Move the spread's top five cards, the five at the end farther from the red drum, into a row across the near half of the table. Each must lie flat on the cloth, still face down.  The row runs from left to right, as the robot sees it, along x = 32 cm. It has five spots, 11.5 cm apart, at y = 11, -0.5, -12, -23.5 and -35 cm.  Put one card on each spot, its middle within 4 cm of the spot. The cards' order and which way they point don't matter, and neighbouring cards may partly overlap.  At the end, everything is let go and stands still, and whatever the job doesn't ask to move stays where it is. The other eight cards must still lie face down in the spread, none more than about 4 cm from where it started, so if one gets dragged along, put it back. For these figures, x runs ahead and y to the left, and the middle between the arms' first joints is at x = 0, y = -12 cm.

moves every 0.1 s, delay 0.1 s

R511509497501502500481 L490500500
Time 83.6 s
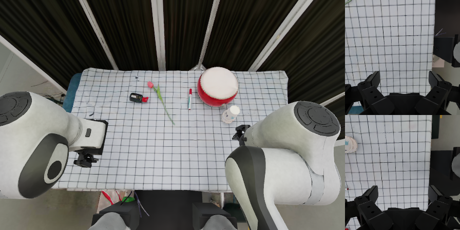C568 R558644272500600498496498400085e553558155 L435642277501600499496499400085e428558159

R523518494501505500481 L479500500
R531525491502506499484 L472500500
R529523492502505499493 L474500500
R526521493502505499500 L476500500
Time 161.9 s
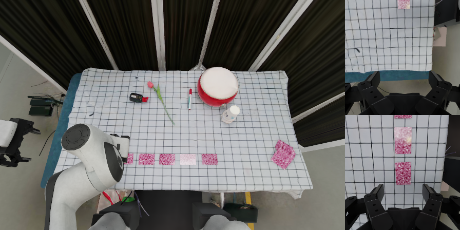C568 R442677275500600501498501400066e506567185 L378642278501600499496499400085e426554171

hold
hold
hold
hold
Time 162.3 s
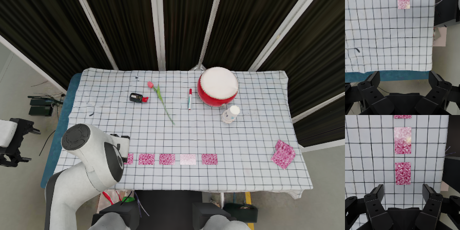C568 R442677275500600500498500400066e506566185 L378642278501600499496499400085e426554171

hold
hold
hold
hold
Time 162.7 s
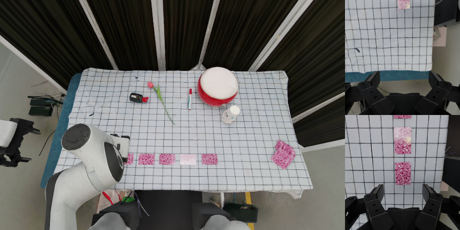C568 R442677275500600500498500400066e506566185 L378642278501600499496499400085e426554171

hold
hold
hold
hold
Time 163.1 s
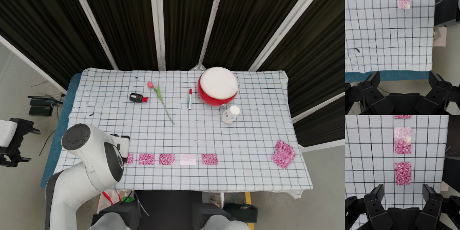C568 R442677275500600500498500400066e506566185 L378642278501600499496499400085e426554171

done
